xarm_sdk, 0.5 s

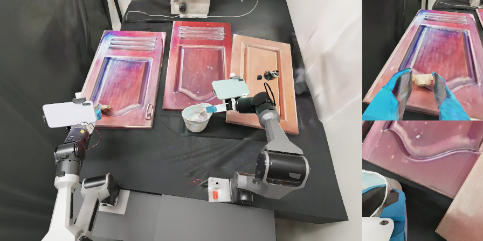R 329 -163 92, 46 42 -78, 34 -90 -28, 7. L 310 331 161, 86 12 -49, 14 -99 1, 24. Camera -160 -35 883, 48 0 -88, -1 -100 -1
right.set_servo_cartesian([328.8, -163.1, 91.7, -160.4, -33.7, 9.5])
right.set_gripper_position(44)
left.set_servo_cartesian([310.4, 330.6, 161.3, 178.7, -60.7, 9.3])
left.set_gripper_position(148)

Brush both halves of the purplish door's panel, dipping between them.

right.set_gripper_position(31)
left.set_servo_cartesian([329.3, 336.3, 154.6, 178.7, -60.5, 9.5])
left.set_gripper_position(0)
